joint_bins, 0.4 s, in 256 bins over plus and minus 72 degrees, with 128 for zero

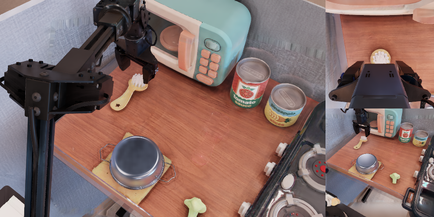R joints 23 37 -21 -1 71 23, 395 166 55, 1 0 -100, -2 -100 0, 51. Camera 34 -159 596, 47 34 -81, 59 -81 0

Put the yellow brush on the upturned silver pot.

128 133 131 128 119 130 255
